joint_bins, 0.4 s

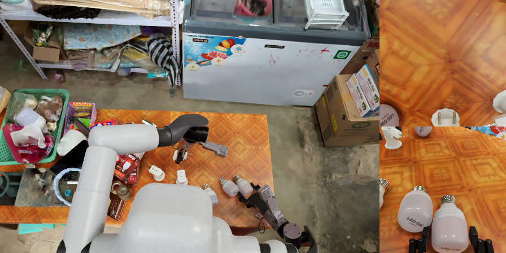R joints -53 39 7 -108 23 -7 21, 276 -255 29, 73 49 -48, 56 -83 0, 58. L joints -87 -3 122 -67 -33 58 -55, 417 26 47, 3 24 -97, -99 13 1, 54. Camera -26 -31 1240, 43 1 -90, 3 -100 0

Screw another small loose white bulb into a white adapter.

134 128 124 128 127 132 127 208 131 128 128 129 128 128 130 196
